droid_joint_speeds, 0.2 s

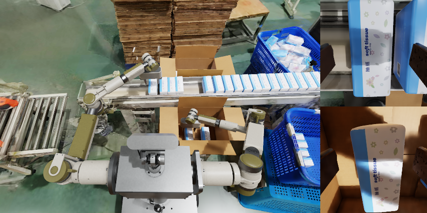R joints -34 62 -87 -120 -74 -116, 443 -233 -249, 0 0 -100, -1 -100 0, 84. L joints -6 97 -45 -87 84 -53, 659 50 98, 21 -5 -98, 1 -100 6, 83. Camera -143 -34 1091, 52 2 -86, 1 -100 -2

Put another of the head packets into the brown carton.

[0.00, 0.00, 0.00, 0.00, 0.00, 0.00, 0.00, -0.03, -0.19, -0.14, -0.10, 0.00, 0.05, 0.00]
